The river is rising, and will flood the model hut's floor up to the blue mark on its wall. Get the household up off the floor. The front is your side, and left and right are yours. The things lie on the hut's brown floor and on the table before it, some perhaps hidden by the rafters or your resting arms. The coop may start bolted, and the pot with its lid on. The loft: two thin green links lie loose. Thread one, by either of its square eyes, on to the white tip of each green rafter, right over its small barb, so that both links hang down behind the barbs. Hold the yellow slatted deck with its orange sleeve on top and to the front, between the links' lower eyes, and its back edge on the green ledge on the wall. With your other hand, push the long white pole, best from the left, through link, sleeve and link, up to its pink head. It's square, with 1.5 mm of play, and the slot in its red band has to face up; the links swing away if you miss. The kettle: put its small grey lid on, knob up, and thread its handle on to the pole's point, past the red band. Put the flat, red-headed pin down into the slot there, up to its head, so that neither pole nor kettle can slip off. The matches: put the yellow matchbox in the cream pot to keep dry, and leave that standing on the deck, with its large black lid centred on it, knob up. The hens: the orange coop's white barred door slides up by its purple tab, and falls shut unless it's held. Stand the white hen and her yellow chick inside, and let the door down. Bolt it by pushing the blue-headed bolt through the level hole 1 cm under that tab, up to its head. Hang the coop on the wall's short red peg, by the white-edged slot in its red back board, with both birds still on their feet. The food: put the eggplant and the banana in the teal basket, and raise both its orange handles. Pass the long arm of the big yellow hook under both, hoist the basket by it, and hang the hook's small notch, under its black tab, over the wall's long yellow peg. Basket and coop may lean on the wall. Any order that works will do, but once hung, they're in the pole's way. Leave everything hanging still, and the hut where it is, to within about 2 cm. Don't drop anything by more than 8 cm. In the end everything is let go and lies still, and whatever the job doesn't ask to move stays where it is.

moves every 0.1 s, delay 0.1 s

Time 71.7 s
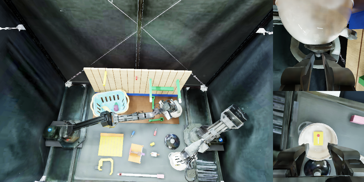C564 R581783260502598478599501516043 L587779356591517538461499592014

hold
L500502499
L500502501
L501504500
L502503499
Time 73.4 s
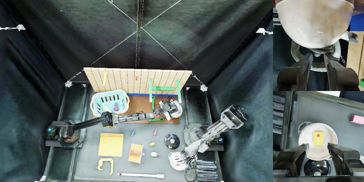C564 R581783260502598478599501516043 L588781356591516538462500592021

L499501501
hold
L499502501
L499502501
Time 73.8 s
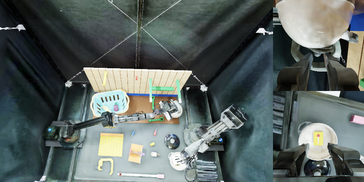C564 R581783260502598478599501516043 L588781355591515538462500592021

L499502501
hold
hold
hold
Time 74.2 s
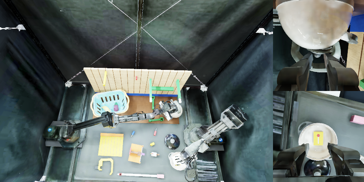C564 R581783260502598478599501516043 L587781356591516538462499592021

L500499501500501500500
L501500500500502500500
L501500499500504500500
L501501499499504500500
L501501501500504501500
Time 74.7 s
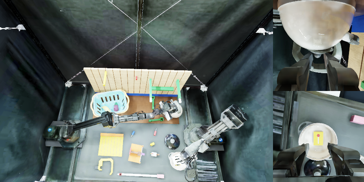C564 R581783260502598478599501516043 L588782355592516536464500593021

L501500501501504501500
L501500500500504500500
L501499500500504500500
L501499500501503500489
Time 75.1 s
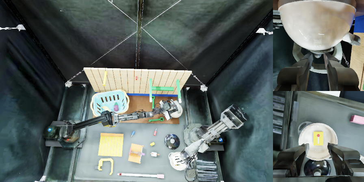C564 R581783260502598478599501516043 L588782355593516532468500595021

L500500501501502500489
L500499500500501500493
hold
hold
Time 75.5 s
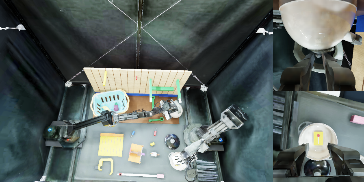C564 R581783260502598478599501516043 L588782355594516529470499595015

hold
L500500501500500500505
hold
hold
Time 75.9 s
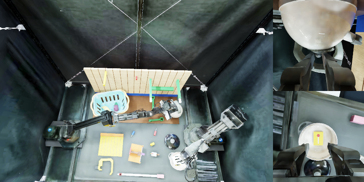C564 R581783260502598478599501516043 L588782355594516529470499596015

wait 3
L500502501
L500505501
L497505501
L494504500500501500500
L491505501501503501500
L489506501502504502500
L488504501504506502500
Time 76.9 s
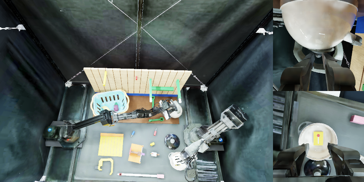C564 R581783260502598478599501516043 L587781354595516528472503596015

L487505502505507502500
L487504503505508501500
L488504503505507501500
L490504504504506501500
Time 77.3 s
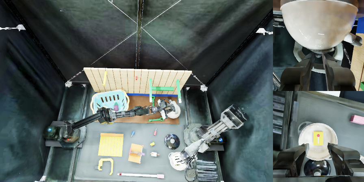C564 R581783260502598478599501516043 L583781354597515520480503598015

L491503505503505501500
L490502505502505501500
L490503505501505501500
L494502504501503501500
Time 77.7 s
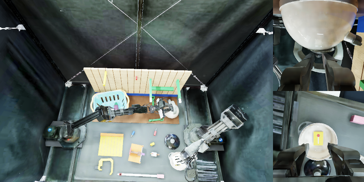C564 R581783260502598478599501516043 L580782354598515513487501599015

L496502503
L498502503
L498502503
L498502502
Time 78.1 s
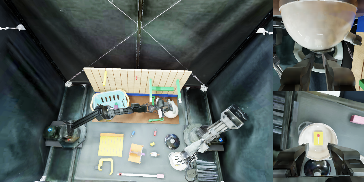C564 R581783260502598478599501516043 L579782354598515511489500599015

L499501503
L499502503
L499503502
L499501502
L499502502
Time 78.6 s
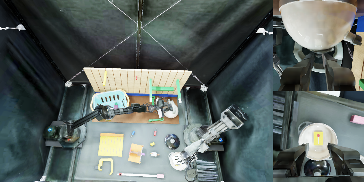C564 R581783260502598478599501516043 L579782354598515511489500599014

L499501502
L499501502
L499500502
L500501502
L500502501
L500502501
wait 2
L500503501
L501504503500499501500
L501506502
L501507501
L501506501
L501506500
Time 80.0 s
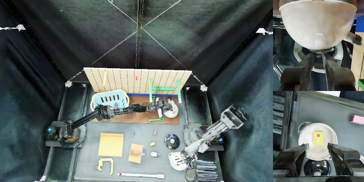C564 R581783260502598478599501516043 L579782355598516512488500599015

L500506500
L500506500
L501506500
L500507500
